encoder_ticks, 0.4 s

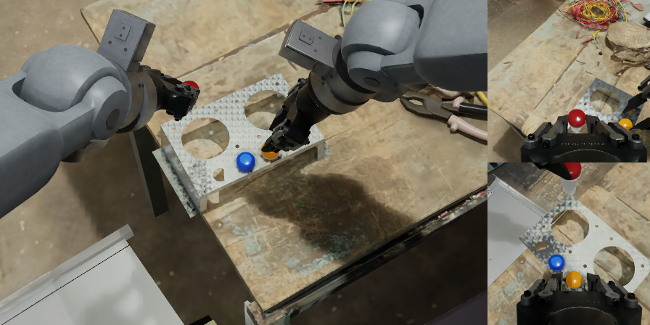R joints 40 57 -116 84 97 -21 -13, 573 -179 102, 28 32 -91, 76 -65 1, 34. L joints -29 -70 91 -77 -108 25 -4, 636 -85 192, 41 -49 -77, -77 -64 0, 26. Camera 98 49 1005, 44 -17 -88, -37 -93 0
2500,2696,727,3008,3155,1814,1903,34,1713,1256,3084,1167,821,2338,1999,26

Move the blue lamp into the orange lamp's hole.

2489,2723,747,3021,3181,1805,1936,35,1713,1256,3084,1167,821,2338,1999,14
